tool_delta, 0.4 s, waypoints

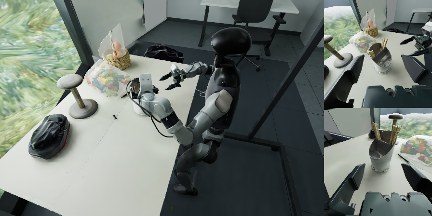R 11 603 759, -91 26 -34, -35 1 94, 83. L -86 499 612, -23 30 93, 97 9 21, 82. Camera 757, 0 72 69, 100 0 0

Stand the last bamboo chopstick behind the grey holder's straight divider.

done
